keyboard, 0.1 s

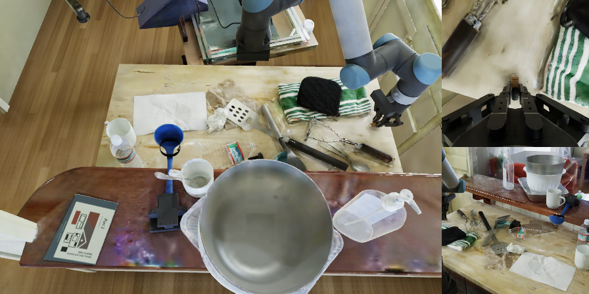R 565 905 560, 0 100 1, -32 -1 95, 14. Camera 935, 0 89 45, 100 0 0

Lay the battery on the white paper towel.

> a11 r19 w2 x14
